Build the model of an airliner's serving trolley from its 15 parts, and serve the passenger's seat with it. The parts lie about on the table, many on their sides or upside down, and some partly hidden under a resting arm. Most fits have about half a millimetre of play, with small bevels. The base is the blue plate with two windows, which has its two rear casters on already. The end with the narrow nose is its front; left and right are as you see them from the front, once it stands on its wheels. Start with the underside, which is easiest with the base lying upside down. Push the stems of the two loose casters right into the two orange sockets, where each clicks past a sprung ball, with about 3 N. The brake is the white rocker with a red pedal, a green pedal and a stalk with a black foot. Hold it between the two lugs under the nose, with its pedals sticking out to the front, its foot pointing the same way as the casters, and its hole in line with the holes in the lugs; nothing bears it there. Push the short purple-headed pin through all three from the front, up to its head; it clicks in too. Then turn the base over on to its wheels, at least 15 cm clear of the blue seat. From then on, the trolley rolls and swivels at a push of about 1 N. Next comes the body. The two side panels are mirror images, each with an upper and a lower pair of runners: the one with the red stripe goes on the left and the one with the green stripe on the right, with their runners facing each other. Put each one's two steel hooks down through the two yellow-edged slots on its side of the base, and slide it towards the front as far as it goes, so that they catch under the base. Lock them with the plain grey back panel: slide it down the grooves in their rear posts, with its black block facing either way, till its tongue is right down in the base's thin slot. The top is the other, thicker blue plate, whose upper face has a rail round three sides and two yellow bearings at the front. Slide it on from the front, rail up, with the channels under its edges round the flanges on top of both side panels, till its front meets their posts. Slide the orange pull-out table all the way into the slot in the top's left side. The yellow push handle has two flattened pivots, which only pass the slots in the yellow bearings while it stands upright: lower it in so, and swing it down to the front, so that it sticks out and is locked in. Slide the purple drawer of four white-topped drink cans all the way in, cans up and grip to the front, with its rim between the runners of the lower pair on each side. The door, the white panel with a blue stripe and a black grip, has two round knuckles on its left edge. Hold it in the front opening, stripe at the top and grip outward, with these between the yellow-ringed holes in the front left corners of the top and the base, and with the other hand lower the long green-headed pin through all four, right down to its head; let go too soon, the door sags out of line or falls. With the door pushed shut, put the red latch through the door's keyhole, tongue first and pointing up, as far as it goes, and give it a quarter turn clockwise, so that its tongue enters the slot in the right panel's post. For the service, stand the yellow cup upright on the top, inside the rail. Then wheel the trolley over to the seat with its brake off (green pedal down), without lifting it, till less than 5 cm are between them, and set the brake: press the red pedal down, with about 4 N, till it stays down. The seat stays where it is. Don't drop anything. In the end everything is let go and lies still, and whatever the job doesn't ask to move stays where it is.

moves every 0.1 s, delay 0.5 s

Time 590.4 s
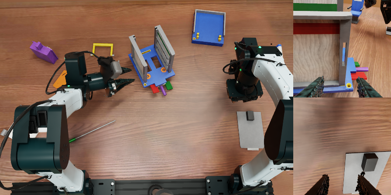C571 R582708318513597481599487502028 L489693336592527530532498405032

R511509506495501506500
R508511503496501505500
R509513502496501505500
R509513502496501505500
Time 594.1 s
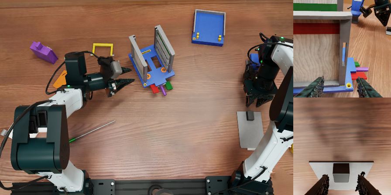C571 R596718317500590457600499498028 L489693336592527530532498405032

R499510488
R498508489
R498505490
R498504491
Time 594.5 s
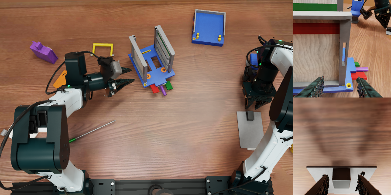C571 R596720316500590457600499498028 L489693336592527530532498405032

R498504491
R498504491
R498504491
R499503494498500500483
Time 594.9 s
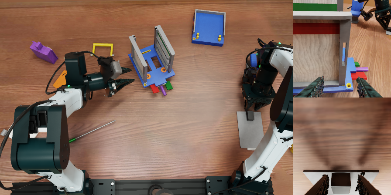C571 R596722315500590457600499498028 L489693336592527530532498405032

R500501497499500500483
R500501498500500500490
R500501498500500500491
R500500498500500500491
R499500498
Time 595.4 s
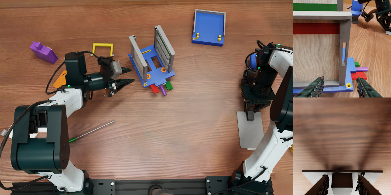C571 R595723313499590455600500498024 L489693336592527530532498405032

R499500498
hold
R499500498
R500500498
R499500498
R499500498
hold
R499500498
hold
R499500498
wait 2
R493487497 L497491504506498502500
R486473495 L494483509512497504500
R480462498502499499490 L492476512517495506506
R477454507508499496490 L490472514519495506506
R479459512511499496490 L491478512515495505500
R477462516513498495490 L492482511513495505500
R475462519515497495490 L492482512513495505500
R471458521518496494490 L492479512515495505500
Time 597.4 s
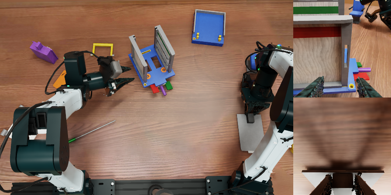C571 R594721310498587451600501498021 L488691337591527533533503406034

R470454523520496494490 L491477513515494504506
R471453523521496495490 L491477513515494504506
R471453524521497495490 L491478512513494504500
R480463519516499496490 L493485509509495503500
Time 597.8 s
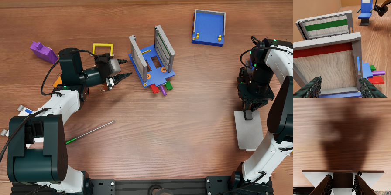C571 R588711311503590457600498502021 L486685340588525540536519409038

R480462519517499497490 L493484509510495503500
R478459520518498497490 L492481510512495504500
R473452523521496497490 L491478511513494504500
R480458519518498497490 L493482510511495503500
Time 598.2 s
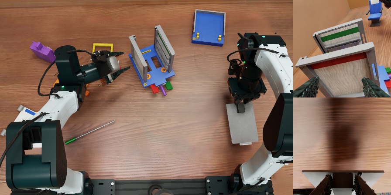C571 R578701315509595471599493509021 L484679343585522547539534414043

R481458517518498497490 L493481510511495503506
R479457518519498498490 L492480511512494503506
R473450520522497498490 L491476512514494503500
R481456516519498499490 L492480510510495503500
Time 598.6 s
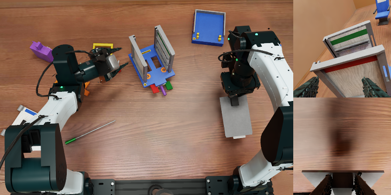C571 R571694319511598483599491512021 L483675346583520552540543419043

R481455516519499500490 L494487507506496502500
R479454516519498500490 L496488506504497501500
R472448518521497501490 L496489505504497501500
R480456513518498501490 L496488505503498500500
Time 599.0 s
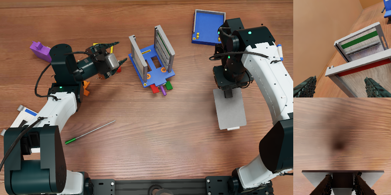C571 R564686324513599496598488516021 L481671348580516557542553426049

R481455512518499502490 L497489505503498500500
R479452514519499503490 L497490504503498500500
R472445517522498504490 L498491504
R479454513518499503490 L499492503
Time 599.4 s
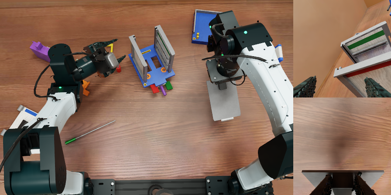C571 R556678328513599509597486519021 L481670349579515560542557430049

R480455512518499504490 L499495502
R478452514519499505490 L500497501
R472446516522497506490
R478456512518499505490
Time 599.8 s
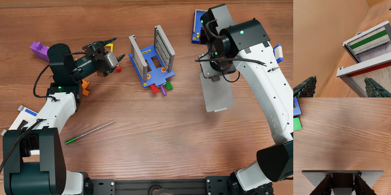C571 R549669331510597521597485521021 L480669349578515561543558431049

R479458510516499505490
R477454512517499506490
R471448516520498508490
R478461512515499506490
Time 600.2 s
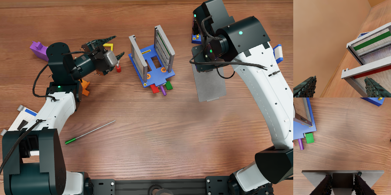C571 R542660335505594534596486523021 L480667350577514562543560432049

R478466512513498507490
R474465516514498508490
R470460518516497509490
R467463519517496511490
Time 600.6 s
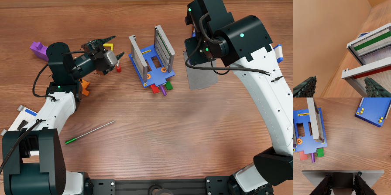C571 R535650339498588548596488525021 L480667350577514562544559432049

R465467522517495512490
R468474519514495510490
R467485519512494509490
R465490523513493510490
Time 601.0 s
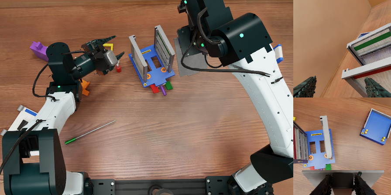C571 R528643344491581558596491527021 L480667350577514562544559432049

R467496521511492508490
R469503518509492506490
R470505517508493506490
R473505514507493505490
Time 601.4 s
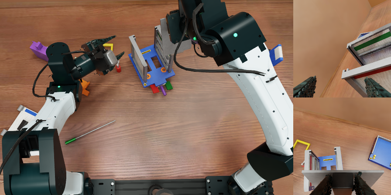C571 R519634353480568571596497529021 L480667350577514562544559432049

R476503511506494504490
R479501508505495504490
R484498502503496503490
R488501499502497502490
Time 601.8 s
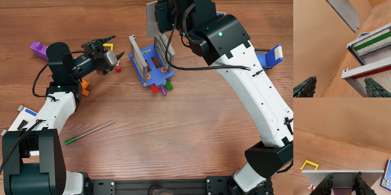C571 R510633362470554579594502534021 L480667350577513562544559432049

R489502498502497501490
R490504497502497501490
R490502496502497501490
R491500496502497502490
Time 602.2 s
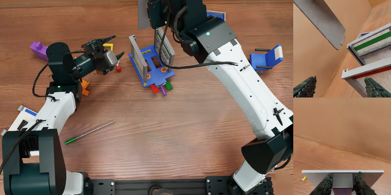C571 R505636367465547581592504538021 L480667350577513562544559432049

R491497496503498502490
R492494495503498502490
R493491494502498502490
R493487494502498502490
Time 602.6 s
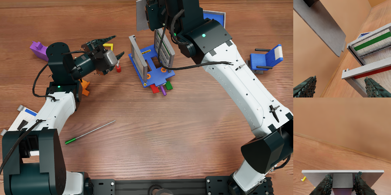C571 R504639369464547581592504539021 L480667350577513562544559432049

R493485494503498503490
R493485494503498503490
R493485494503498502490
R494486494502499502490
